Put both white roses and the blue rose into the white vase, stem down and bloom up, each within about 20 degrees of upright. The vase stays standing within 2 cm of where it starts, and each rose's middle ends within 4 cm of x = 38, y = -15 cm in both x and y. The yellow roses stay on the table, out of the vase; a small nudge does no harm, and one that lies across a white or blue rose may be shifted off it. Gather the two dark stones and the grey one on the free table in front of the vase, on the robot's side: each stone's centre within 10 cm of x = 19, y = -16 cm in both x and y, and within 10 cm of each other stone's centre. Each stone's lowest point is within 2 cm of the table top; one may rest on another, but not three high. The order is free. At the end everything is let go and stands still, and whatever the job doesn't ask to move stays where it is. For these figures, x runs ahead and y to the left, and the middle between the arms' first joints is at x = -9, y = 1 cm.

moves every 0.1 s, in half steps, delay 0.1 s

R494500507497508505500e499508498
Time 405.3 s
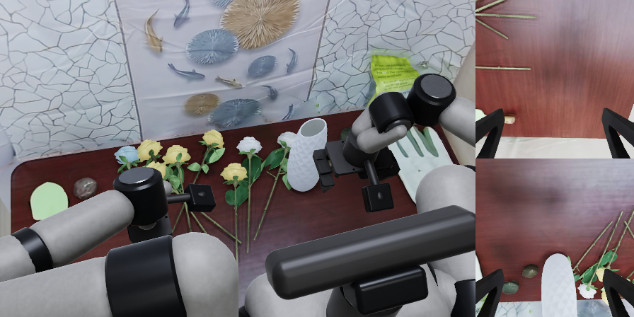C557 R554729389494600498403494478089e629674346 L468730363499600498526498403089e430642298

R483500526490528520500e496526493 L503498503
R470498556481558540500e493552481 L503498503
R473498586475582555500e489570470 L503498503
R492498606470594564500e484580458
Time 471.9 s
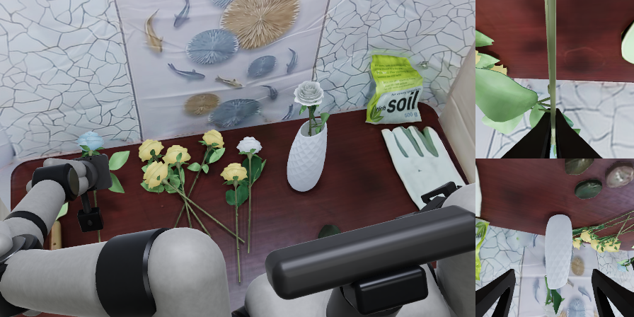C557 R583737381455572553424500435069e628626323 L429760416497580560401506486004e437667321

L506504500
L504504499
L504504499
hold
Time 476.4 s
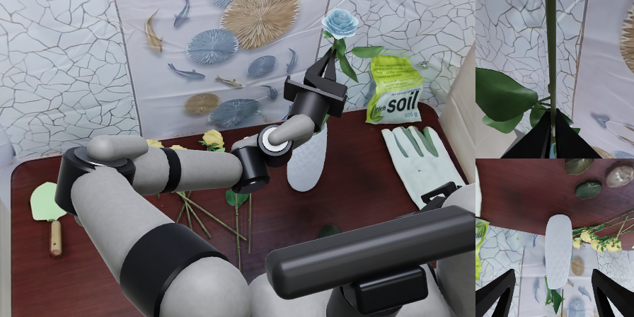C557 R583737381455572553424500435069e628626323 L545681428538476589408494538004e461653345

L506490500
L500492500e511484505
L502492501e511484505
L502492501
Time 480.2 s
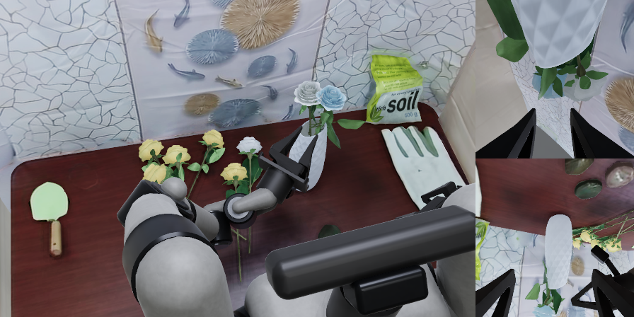C557 R583737381455572553424500435069e628626323 L536724416555473579417494556031e475677346

L462496494498512499500e460502485
L464496503500508500500
L465506499497506503500
L475502501
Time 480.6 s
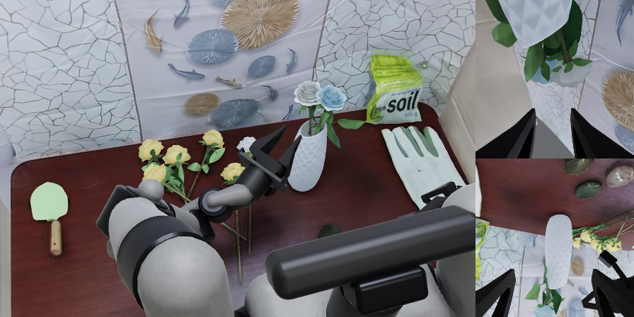C557 R583737381455572553424500435069e628626323 L529723415562473574422494563032e469676344

L479498503500504500500
L485496502e482504491
L485496502e482504491
L486506496498504501500
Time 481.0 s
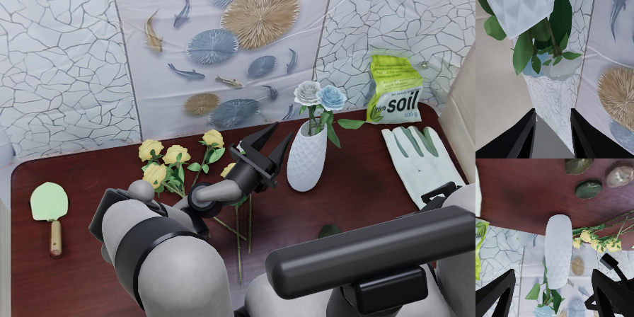C557 R583737381455572553424500435069e628626323 L526721416563472572423494564032e467676343

L490512491496506501500
L486506498
L491504502
L496504501
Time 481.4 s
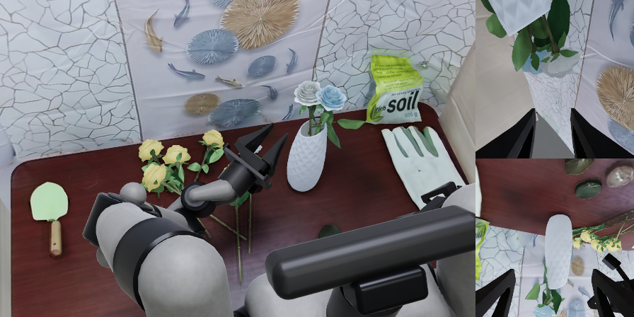C557 R583737381455572553424500435069e628626323 L524722415565473571425494566032e465676342

hold
L498504499
L498504499
L498504499
hold
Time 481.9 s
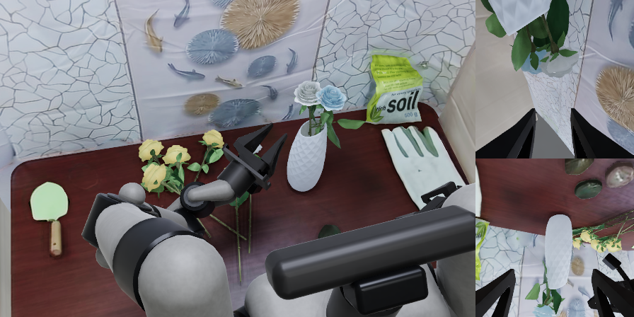C557 R583737381455572553424500435069e628626323 L523722415565473571425494566032e465676342

hold
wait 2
L501502502e500500500
L501506511498496501500e502500501
L498512524493492504500e501500502
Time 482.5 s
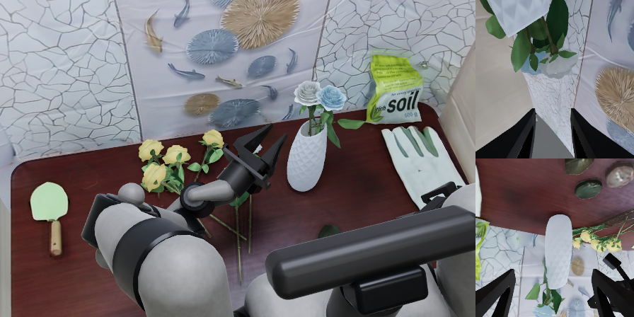C557 R583737381455572553424500435069e628626323 L523722416565474571425494566032e465676342

L496518536488486505500e501500502
L496520546486482505500e503502503
L492526552484478504500e505502503
L489532557480474505500e505504503
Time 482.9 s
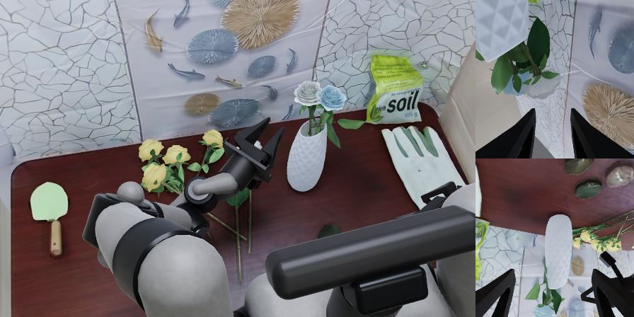C557 R583737381455572553424500435069e628626323 L522726423558482579419497559032e465676343

L488540559475472508500e505502503
L488542559473472507500e507502506
L482546557471470507500e507504506
L482550553469468506500e507504506
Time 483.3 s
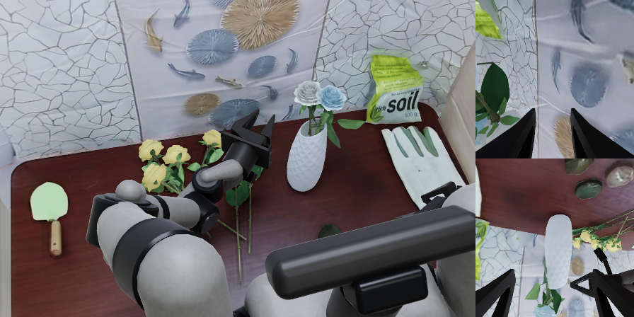C557 R583737381455572553424500435069e628626323 L518735436541501591409500541032e465676343

L482552545467470508500e509504506
L479556538464472509500e507504506
L480554530462472509500e507504506
L482554520461472508500e509504506
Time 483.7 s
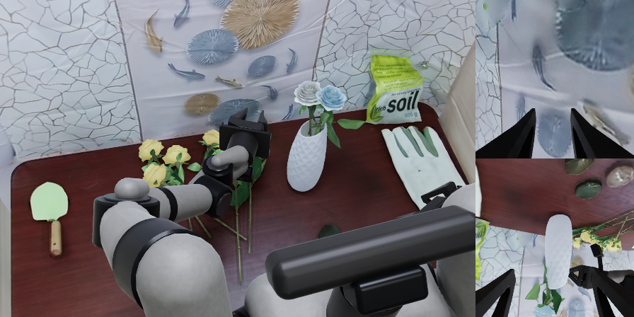C557 R583737381455572553424500435069e628626323 L512746445520526594402502520032e466677344

L487554509461476508500e509504506
L487550501461480508500e509504506
L490546491461482508500e507504506
L495540482461484508500e505504505
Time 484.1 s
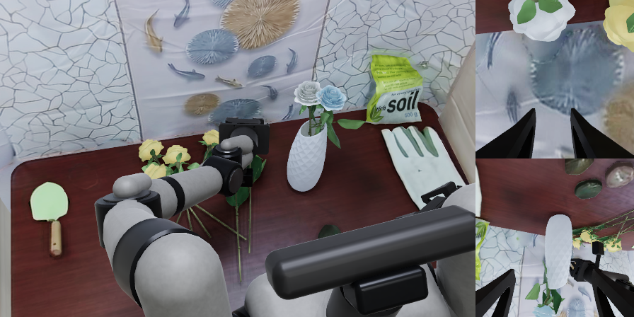C557 R583737381455572553424500435069e628626323 L507757446502553585400499503032e467678345

L500534475461488506500e505504505
L503528472463492507500e505502505
L502520469465494507500e505502505
L506514469467498506500e505502503
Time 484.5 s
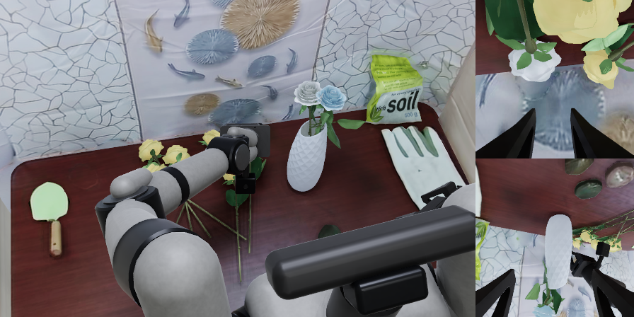C557 R583737381455572553424500435069e628626323 L506764441493574567400494496032e468678346

L508508469472500505500e505502503
L506504469474500505500e503502503
L506502469476502504500e503502503
L507498473481504503500e503502503
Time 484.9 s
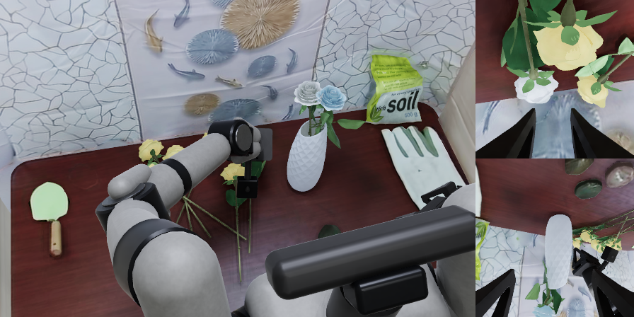C557 R583737381455572553424500435069e628626323 L506766434490586550401490497032e468678347

L506498477484504504500e503502503
L505496483487502503500e503504503
L506496487491502502500e504502501
L506498493e504502501
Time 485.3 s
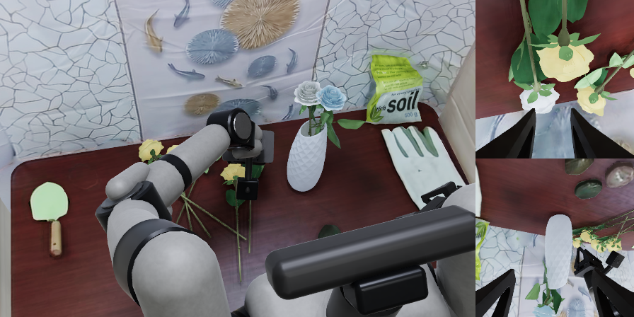C557 R583737381455572553424500435069e628626323 L507765430490591540401489500032e468678347

L503500497e504502501
hold
hold
hold
hold
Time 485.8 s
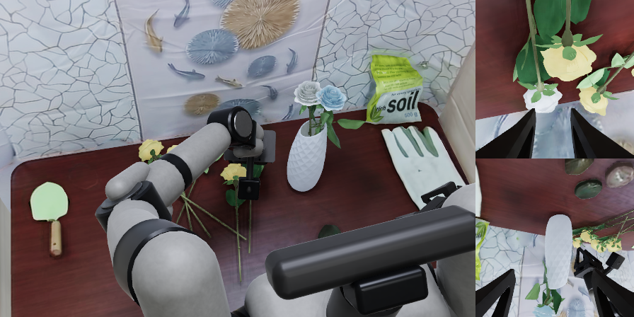C557 R583737381455572553424500435069e628626323 L507765430490591539401489500032e468678347

hold
hold
L514528504498500501494
L525554507496500501494
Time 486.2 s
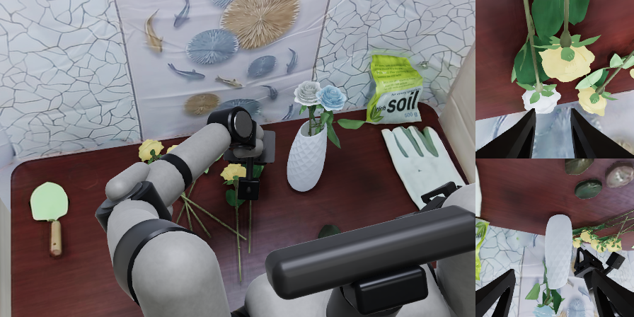C557 R583737381455572553424500435069e628626323 L507765430489591539401488500031e470679347

L528546503
L525544509
L513556520
L508540515
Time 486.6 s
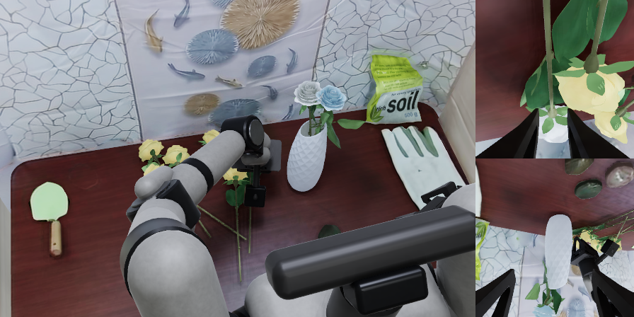C557 R583737381455572553424500435069e628626323 L510776431489592537401487501025e479682350

L520526503
L509520513
L501514513500498500492e548488515
L512504503500500500492
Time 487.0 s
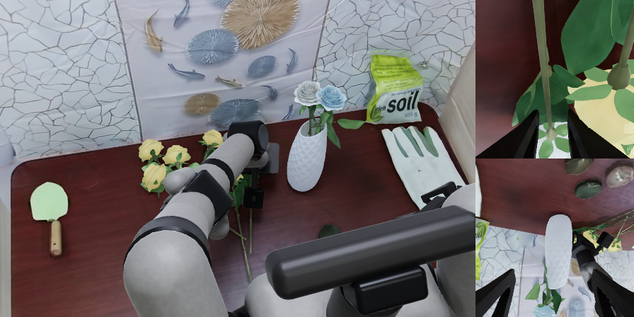C557 R583737381455572553424500435069e628626323 L509782433488592537401487500024e490682353

L519498499501502496487
L508498502501500498489
L498498506502500499491
L497498503
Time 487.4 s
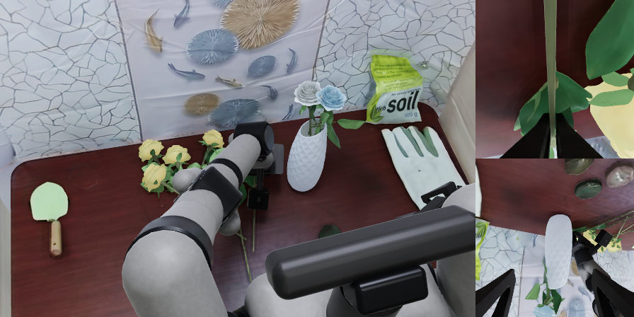C557 R583737381455572553424500435069e628626323 L512782433489592537401488501004e493681354

hold
L497498503
L496476501506498500497
L496454499515500500497
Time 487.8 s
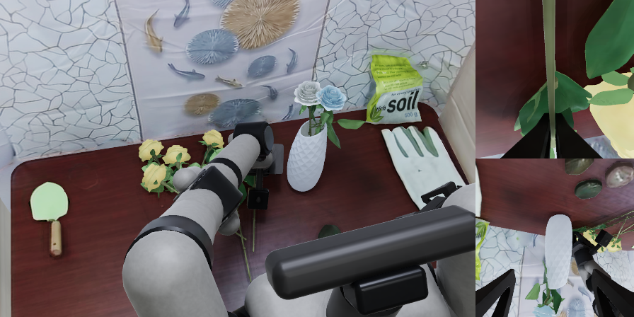C557 R583737381455572553424500435069e628626323 L513782433490592537401489501004e491680353

L484428500520500503497e381484474
L466420497522496504497e380482470
L459424497524494504497
L470428488522498504497
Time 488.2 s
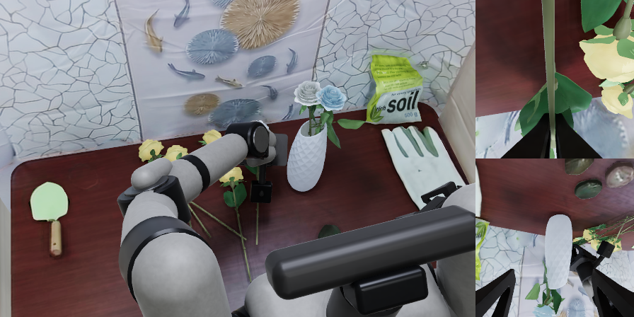C557 R583737381455572553424500435069e628626323 L513767434491586550401490499004e474677349

L484460490512500501497
L489488495
L493506494
L500506494
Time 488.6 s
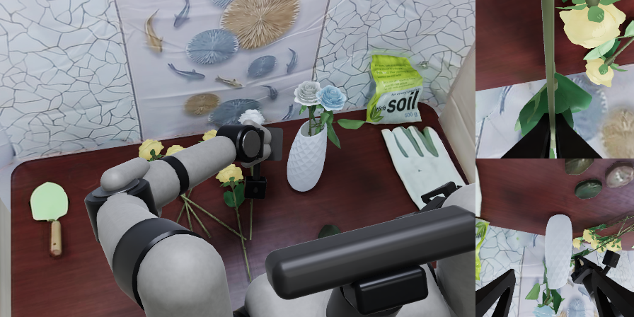C557 R583737381455572553424500435069e628626323 L511759433490581558401489499004e465673346

L500506494
L498506493
L498506493
L499502496
L499502498
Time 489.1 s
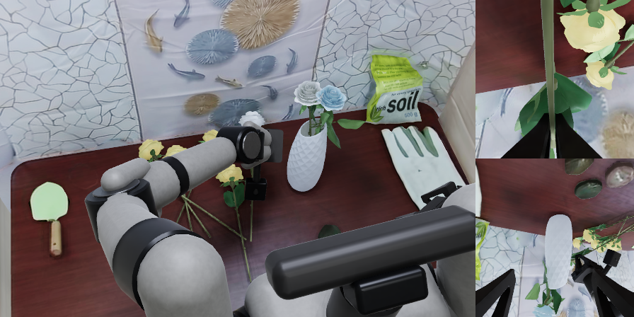C557 R583737381455572553424500435069e628626323 L511760433491582557401489499004e465673346

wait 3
L505474491509504498497
L509448482518510495497
L513422475527516491497
L506408477534516490497
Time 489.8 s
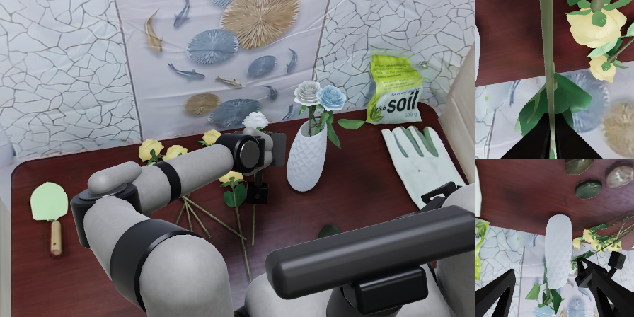C557 R583737381455572553424500435069e628626323 L513754429495577563400492502004e460671343

L507406473536516491497
L510408470536518491497
L516406473534518490497
L517404476534518490497
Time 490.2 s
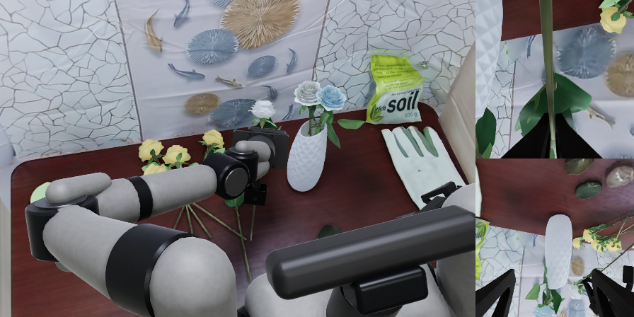C557 R583737381455572553424500435069e628626323 L516736423508560580401498512004e449664336

L522402481536518489497
L526406482536520489497
L528408487534520490497
L532404490534520490497
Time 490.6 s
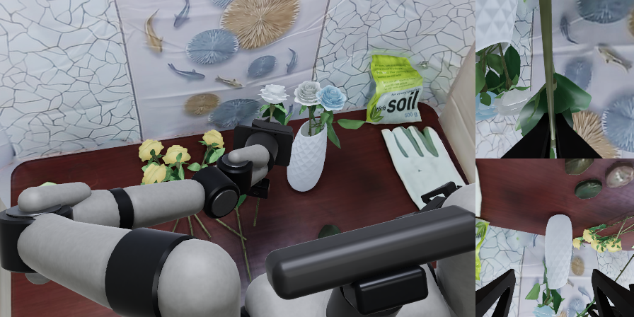C557 R583737381455572553424500435069e628626323 L520718419522538590403501523004e443659330

L537400493536520489497
L541404494536520491497
L543408495534518490497e509472513
L546402498536520489497e516468519
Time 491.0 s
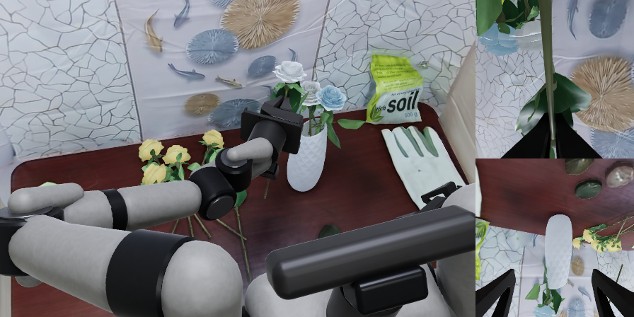C557 R583737381455572553424500435069e628626323 L526700419534514593406501534004e442656329

L550406505538522491497
L550414507538520491497
L549430509536520491497
L551442510536520489497e542500543
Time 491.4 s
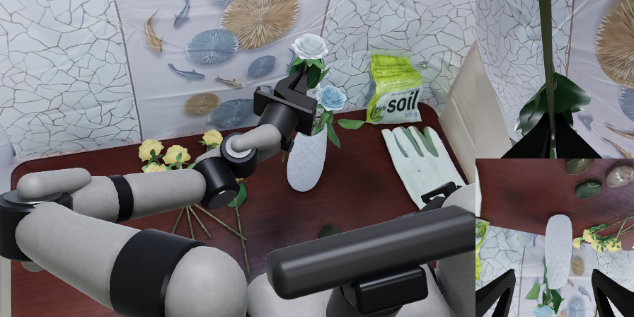C557 R583737381455572553424500435069e628626323 L534682420546489588411497546004e445653332

L541470509525516492497e546490544
L536484504517512498497
L526482503514508495497
L522488504513508497497e529490522
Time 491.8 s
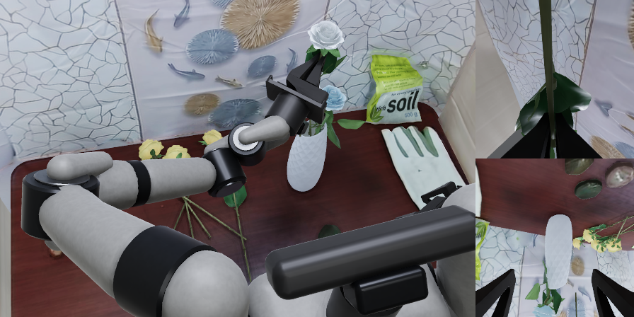C557 R583737381455572553424500435069e628626323 L540677422552473581415495552004e452653339

L520492501511506499497e529486522
L520490503509506498497
L520488503509506498497
L514494504508504500497e526488517
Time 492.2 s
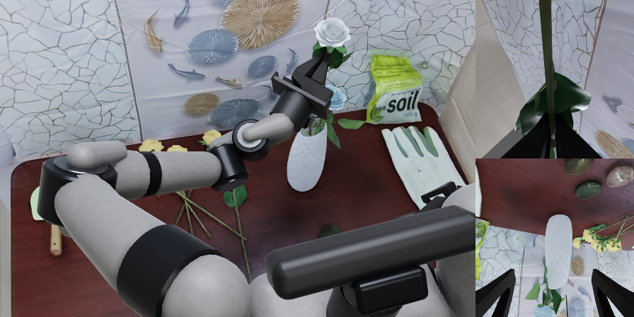C557 R583737381455572553424500435069e628626323 L542676423554467578416493554004e456652342

L513494499506504500497e522486512
L511494499
L506492502
L504494501
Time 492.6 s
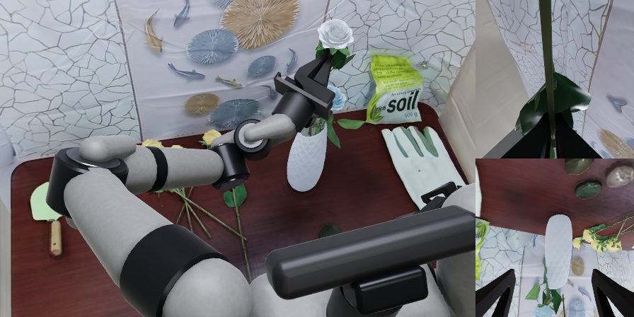C557 R583737381455572553424500435069e628626323 L544676422555465576418492556004e459651344

L504494501
L504494501
L504496501
hold
hold
